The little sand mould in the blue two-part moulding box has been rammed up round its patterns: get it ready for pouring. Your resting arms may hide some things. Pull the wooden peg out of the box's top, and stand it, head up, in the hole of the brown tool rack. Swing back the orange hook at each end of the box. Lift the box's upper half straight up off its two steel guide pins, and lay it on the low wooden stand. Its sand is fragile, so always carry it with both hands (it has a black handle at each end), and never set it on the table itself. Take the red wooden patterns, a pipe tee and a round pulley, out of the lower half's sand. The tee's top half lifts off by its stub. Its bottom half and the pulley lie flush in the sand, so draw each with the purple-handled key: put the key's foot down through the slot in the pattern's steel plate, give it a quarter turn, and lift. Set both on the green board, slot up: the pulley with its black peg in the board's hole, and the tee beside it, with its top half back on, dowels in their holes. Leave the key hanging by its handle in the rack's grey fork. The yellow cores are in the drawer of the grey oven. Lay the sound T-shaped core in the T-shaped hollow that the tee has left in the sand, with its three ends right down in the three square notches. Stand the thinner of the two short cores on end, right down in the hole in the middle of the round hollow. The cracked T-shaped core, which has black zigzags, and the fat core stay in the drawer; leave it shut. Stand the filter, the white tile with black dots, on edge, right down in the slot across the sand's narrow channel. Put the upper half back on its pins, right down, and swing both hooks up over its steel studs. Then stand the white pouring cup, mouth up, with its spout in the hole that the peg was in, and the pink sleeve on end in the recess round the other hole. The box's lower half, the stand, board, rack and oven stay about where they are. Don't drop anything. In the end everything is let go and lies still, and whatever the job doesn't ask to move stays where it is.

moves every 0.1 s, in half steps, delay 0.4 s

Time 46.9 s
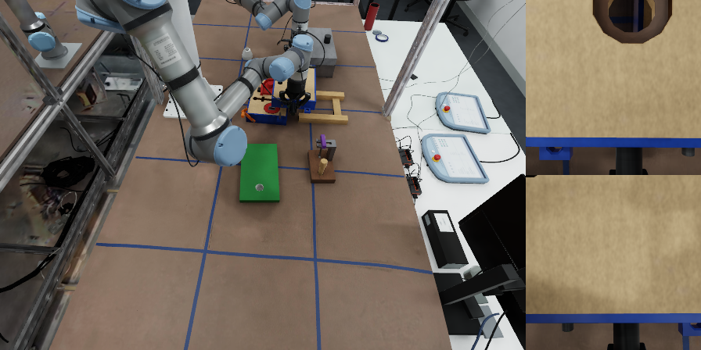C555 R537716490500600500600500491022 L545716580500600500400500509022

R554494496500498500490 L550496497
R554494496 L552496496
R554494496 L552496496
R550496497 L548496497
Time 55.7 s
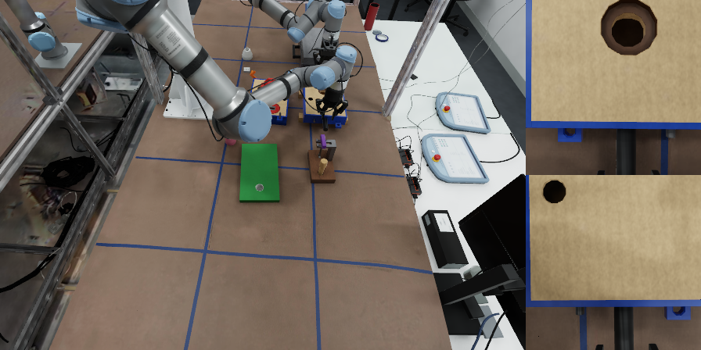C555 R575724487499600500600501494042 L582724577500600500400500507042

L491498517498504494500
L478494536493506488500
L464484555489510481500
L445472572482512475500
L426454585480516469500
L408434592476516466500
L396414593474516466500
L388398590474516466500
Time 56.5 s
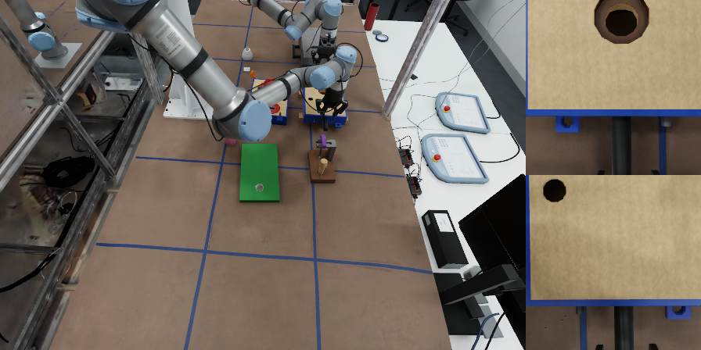C555 R575724487499600500600501494042 L579723582505600497401506509042

L389390578476514468500
L398394565478512473500
L421414545483508479500
L446440528489506487500
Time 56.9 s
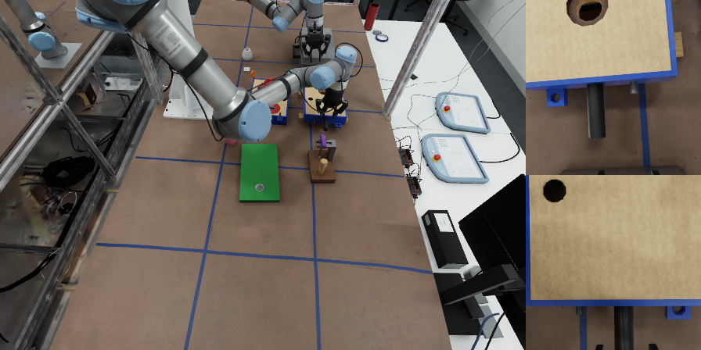C555 R575724487499600500600501494042 L568715593519597486403521514042

L467464514493504492500
L482482505
L490492501
L494496498
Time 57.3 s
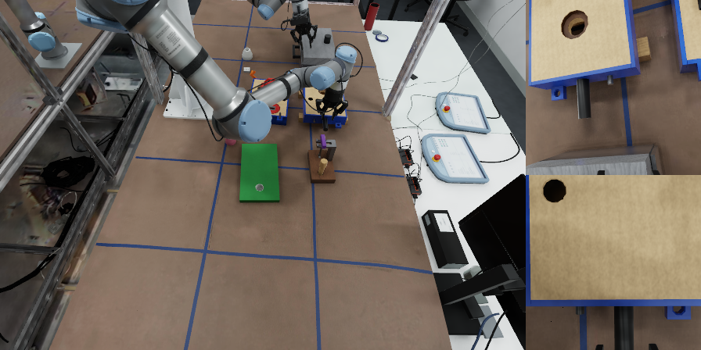C555 R575724487499600500600501494042 L557703601528593477407532516042

L496498498
hold
hold
hold
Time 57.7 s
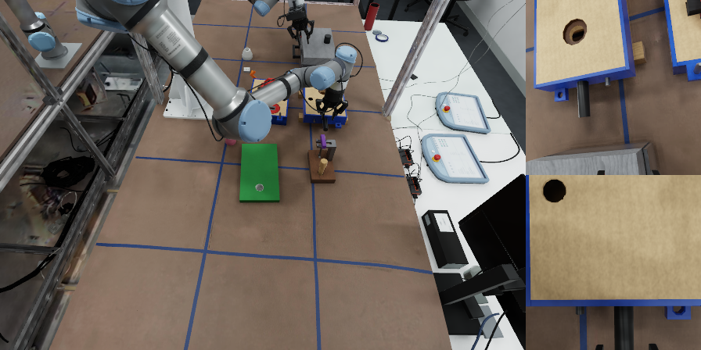C555 R575724487499600500600501494042 L555701602529592475407534517042

L491532545506492504500
L468592651521476511500
L437644755537460516500
L442630734533464514500
L452596682527472510500
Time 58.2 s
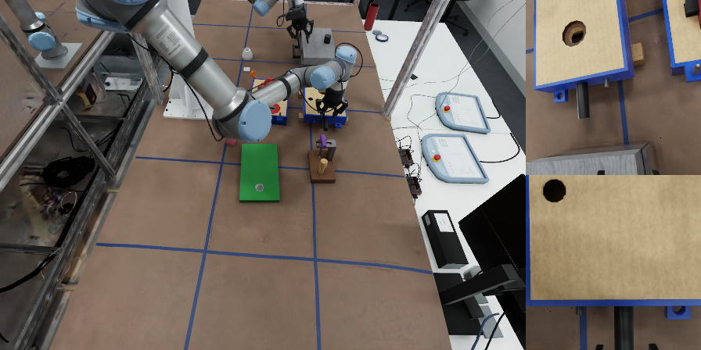C555 R575724487499600500600501494042 L555701602529592475407534517042

L453576658523476508500
L467548604517484507500
L477532572510490505500
L487518543506494504500
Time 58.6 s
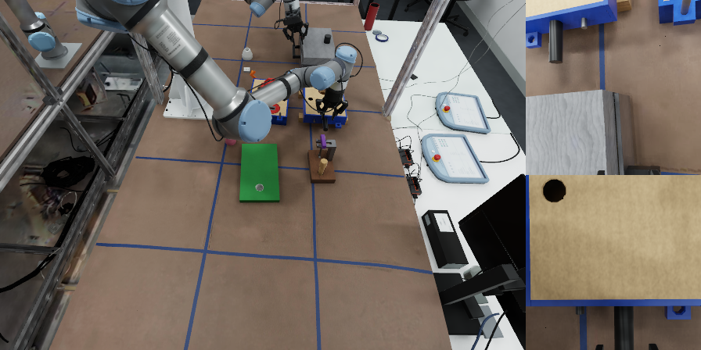C555 R575724487499600500600501494042 L549716627526596491404527508042

L494510522
L499504512
L500502506
L500502504
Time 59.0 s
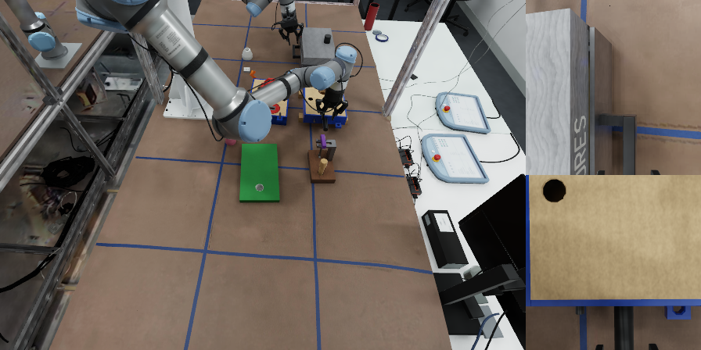C555 R575724487499600500600501494042 L545721639524597498403524504042

hold
hold
hold
hold
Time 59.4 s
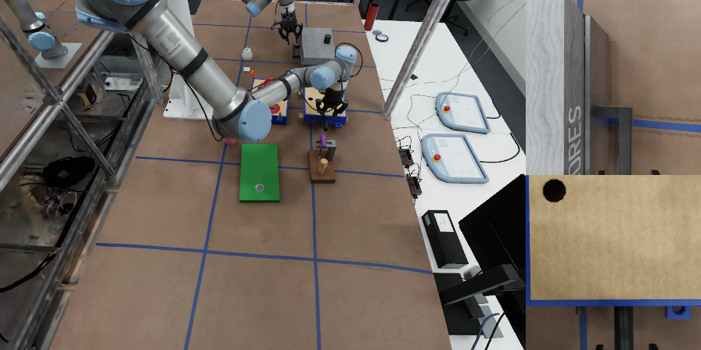C555 R575724487499600500600501494042 L545722640524597499403524503042

hold
R496500504500496500500
R485500521500488500500
R469500544500474500500
R449498576500456500500
R429496605498440498500
R409492630498424500500
R388490650498410500500
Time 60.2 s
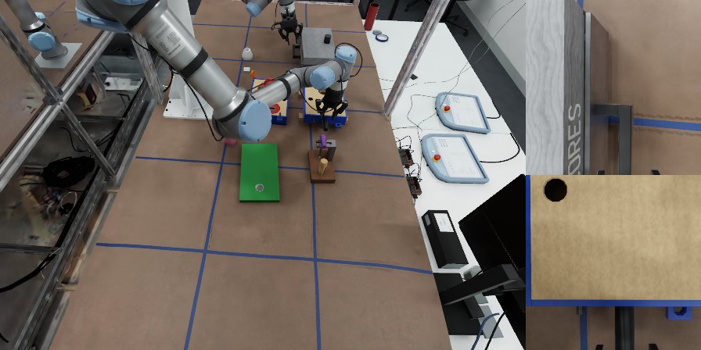C555 R575725488499600500600501496042 L545722640524597499403524503042

R369486663500398500500
R353480672500390500500
R341474673500384500500
R335470670500382502500
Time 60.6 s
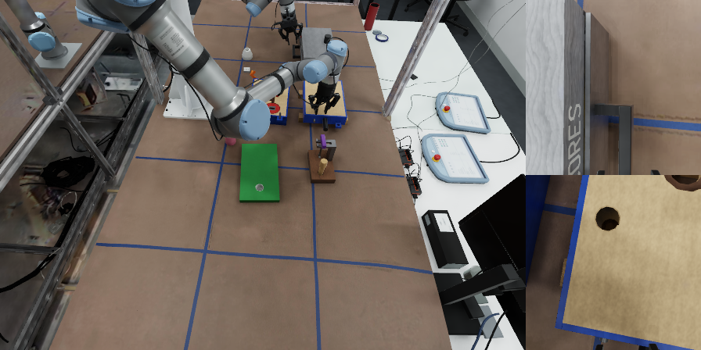C555 R566724501500600499597501522042 L545722640524597499403524503042

R330464660500384502500
R334462648502388502500
R341460631502394502500
R353460614502404502500
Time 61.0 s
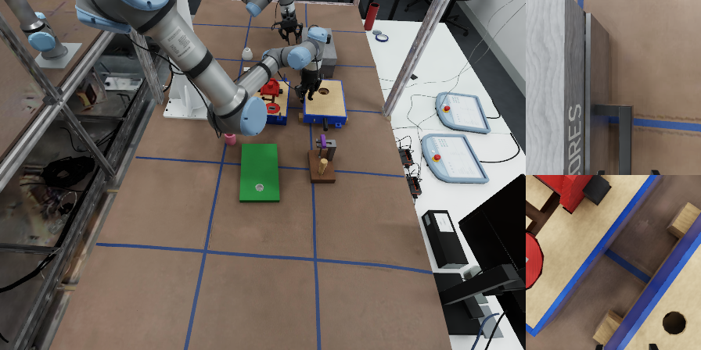C555 R548722521500600498577501563042 L545722640524597499403524503042

R370462595502416500500
R393466575502432500500
R421474553502450500500
R450482535502468500500
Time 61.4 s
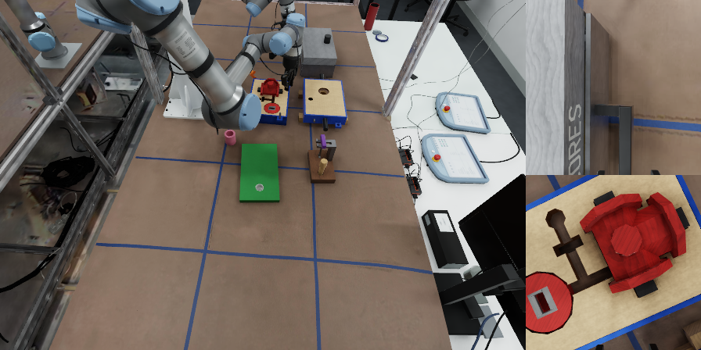C555 R528718538500600499541501591042 L545722640524597499403524503042

R471488520502480500500
R485492511500490500500
R492494507
R496496504
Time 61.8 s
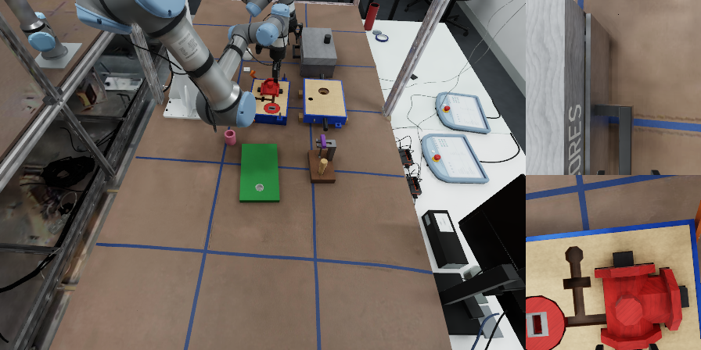C555 R516715547500600499515501599042 L545722640524597499403524503042

R498496504
hold
hold
hold
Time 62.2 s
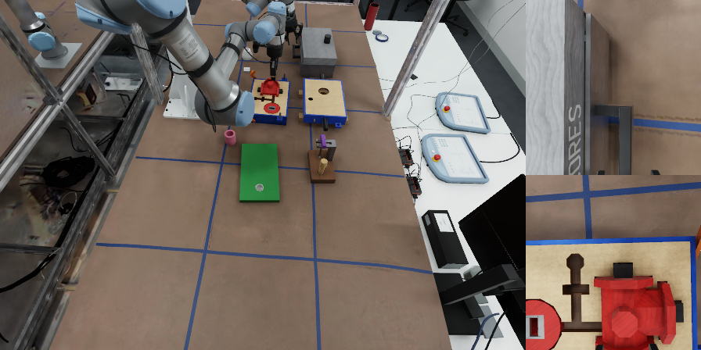C555 R515714548500600499511501599042 L545722640524597499403524503042

hold
hold
hold
R494512498
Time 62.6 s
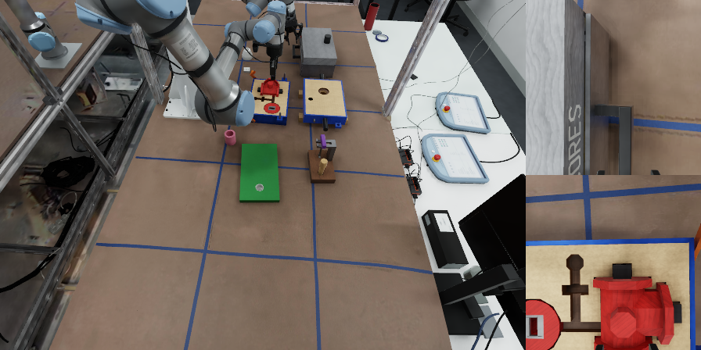C555 R514714548500600499510501599042 L545722640524597499403524503042

R488522499
R482532497
R480540495
R484546495
R488548495
R492550495
R496548494
R498542494
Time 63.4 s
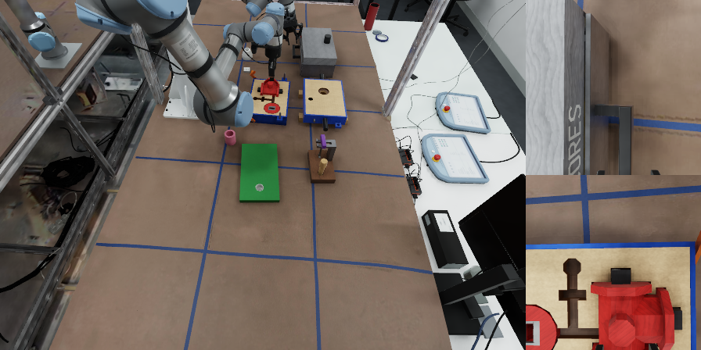C555 R512717549500600500510500599042 L545722640524597499403524503042

R498534494
R500528494
R500524496
R500522496
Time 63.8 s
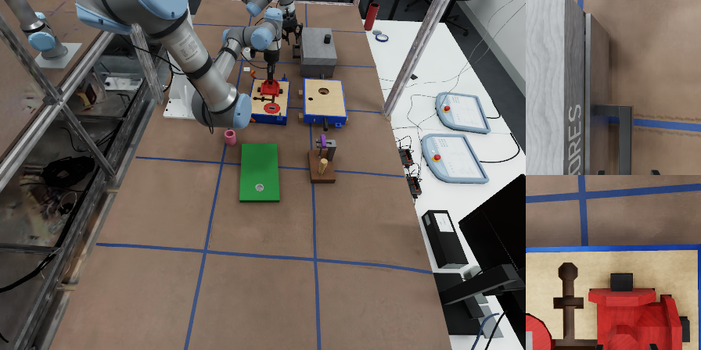C555 R511722548500600500510500599042 L545722640524597499403524503042

R500518496
R500514496
R500510494500500500460
R500508494500500500460
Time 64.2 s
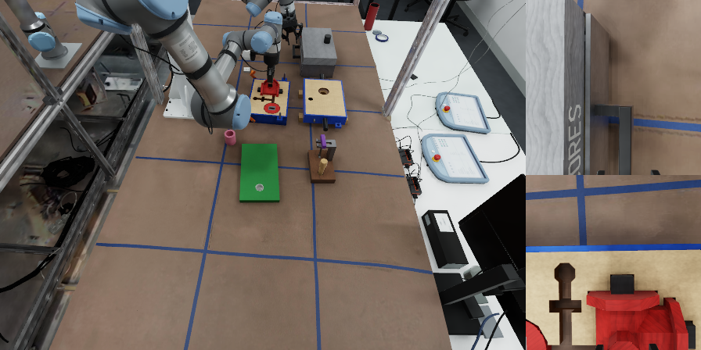C555 R511724548500600500510500599042 L545722640524597499403524503042

R500506494500500500460
R500504496
R500502498500500500470
R500500498500500500471
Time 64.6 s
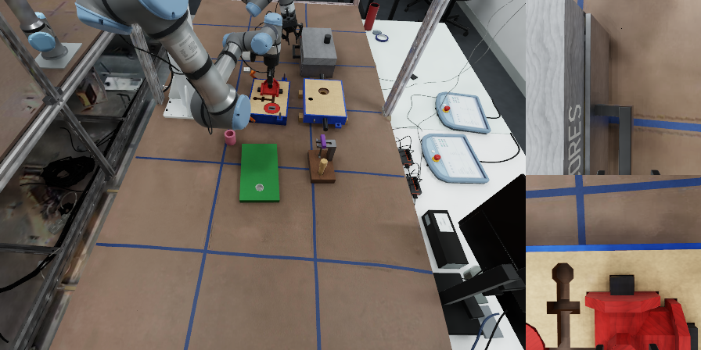C555 R511726548500600500510500599042 L545722640524597499403524503042

R500500498500500500472
R500500498500500500472
hold
hold
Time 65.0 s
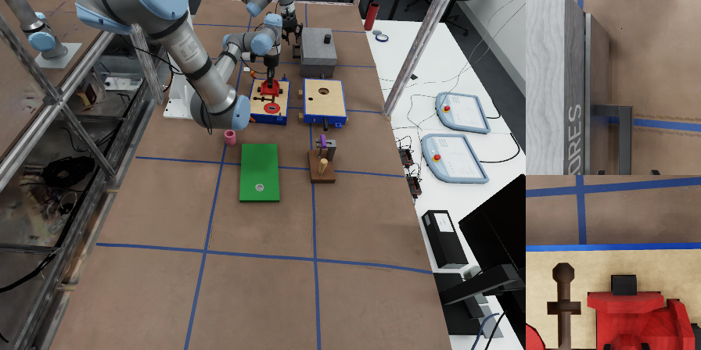C555 R511726548500600500510500599029 L545722640524597499403524503042

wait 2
R500492498
R500484498
R500472498
R500460500
R502450502
R502444504
R502454506
R502466504
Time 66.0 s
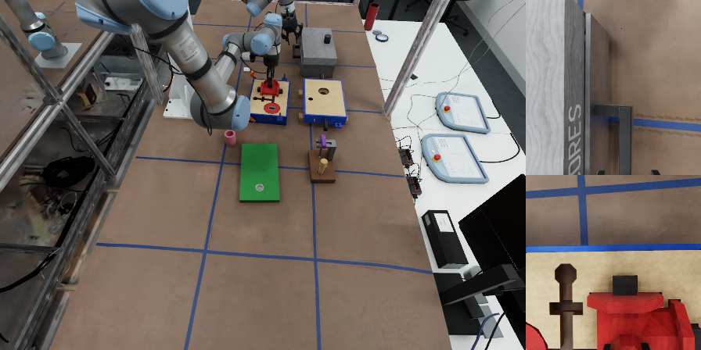C555 R511725547500600499510501599029 L545722640524597499403524503042

R502476504
R502484504
R502488504
R502490506
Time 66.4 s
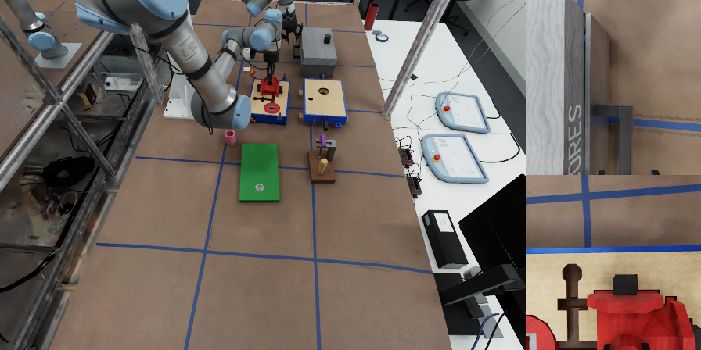C555 R511720547500600499511501599029 L545722640524597499403524503042

R502490504
R502492504
R502496502
hold
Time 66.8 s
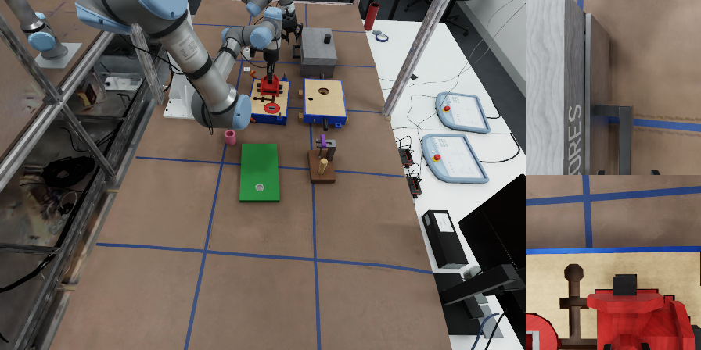C555 R511719547500600499510501599029 L545722640524597499403524503042

hold
hold
hold
R516502473496512502490
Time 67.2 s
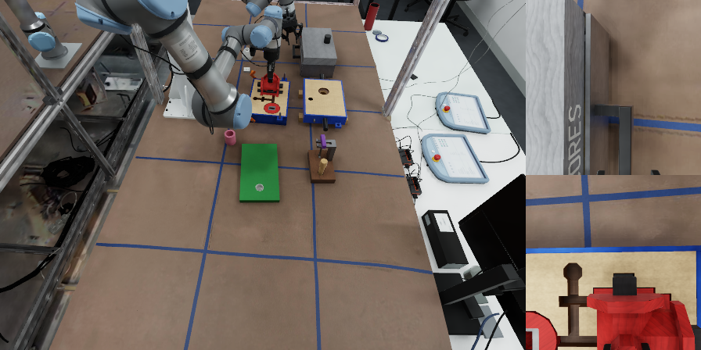C555 R511718548500600500510500599029 L545722640524597499403524503042

R561500402490538507490
R615492306485578511490
R608494314485572509490
R635478246483600511490
R601480303487578509490
R612464256485600509490
R580470314488576507490
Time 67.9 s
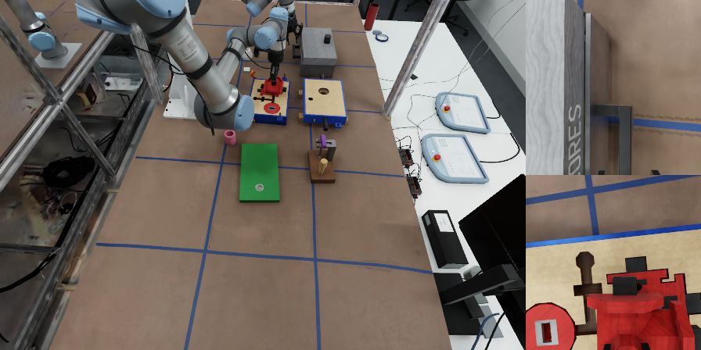C555 R520717535497600496528505596029 L545722640524597499403524503042

R580460294489586509490
R564462321490576507490
R547470367494558504490
R528480412496538502490
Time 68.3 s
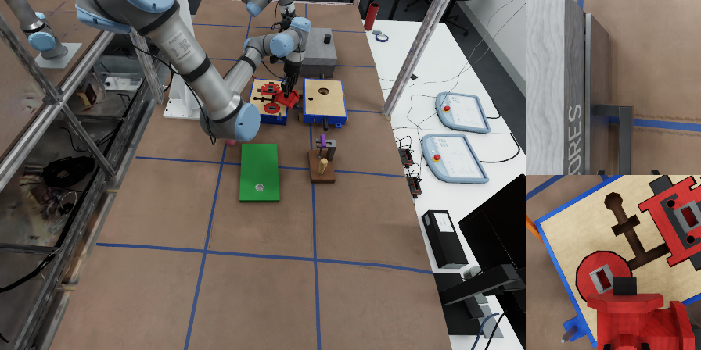C555 R534714509491599492561512579029 L545722640524597499403524503042

R515490451498522502490
R506496474498510502490
R503500486
R499502490
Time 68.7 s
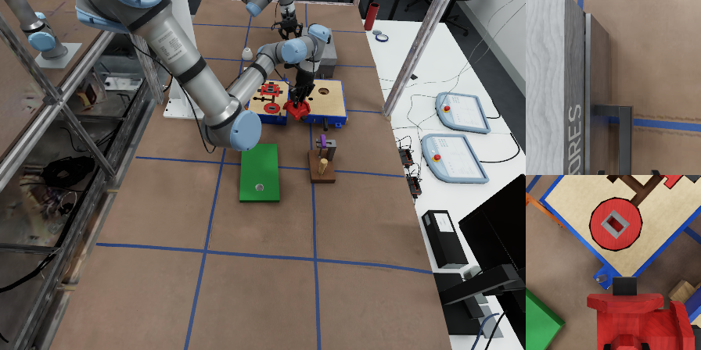C555 R541710490486599492580516558029 L545722640524597499403524503042

R500502494
R500502496
hold
hold
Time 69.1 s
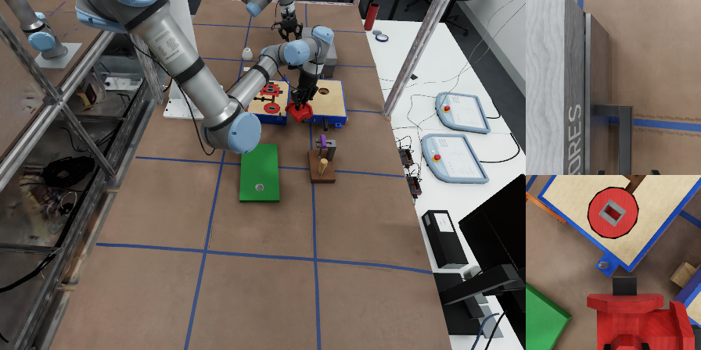C555 R542709487485599493582516555029 L545722640524597499403524503042

hold
R499528490502504498490
R500588464502514494490
R494644434501524490490
